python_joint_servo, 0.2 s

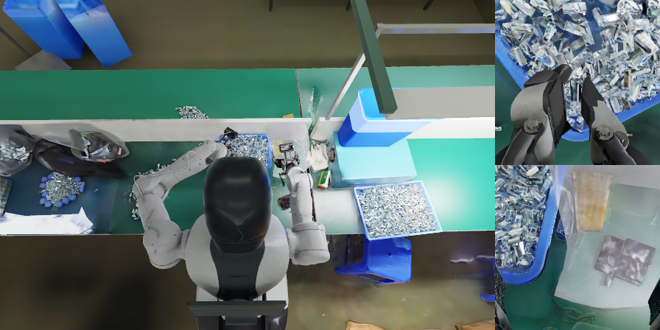R joints -89 -80 92 -125 -76 -3 63, 457 -230 189, 80 15 -59, 17 -99 -2, 121. L joints 23 -61 -19 -92 30 24 -65, 499 62 155, 39 -22 -89, -54 -84 -3, 7. Camera -45 -31 1319, 37 0 -93, -1 -100 0
right.servo_j([-1.551, -1.395, 1.599, -2.190, -1.331, -0.060, 1.107])
right.gripper.move(0.121)
left.servo_j([0.407, -1.056, -0.336, -1.607, 0.518, 0.415, -1.142])
left.gripper.move(0.007)

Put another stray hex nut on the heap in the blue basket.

left.servo_j([0.437, -1.156, -0.351, -1.599, 0.597, 0.567, -1.166])
left.gripper.move(0.000)
